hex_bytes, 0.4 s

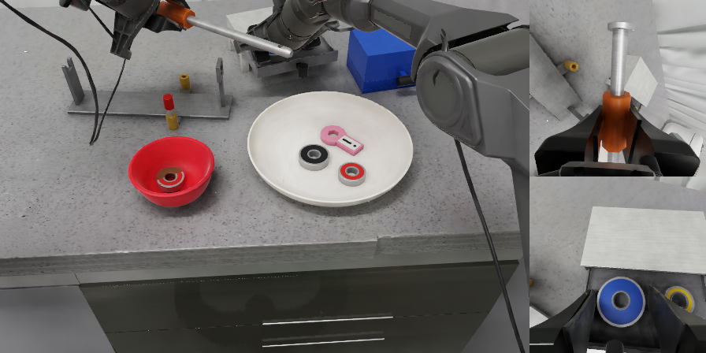R 4 421 690, -28 73 62, 91 0 41, 56. L -130 331 629, 41 70 58, 40 -71 58, 24. Camera 480, -2 72 69, 100 2 0

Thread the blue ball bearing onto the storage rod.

7FE8047FF80A7FE804DA4800800800800800800FFF
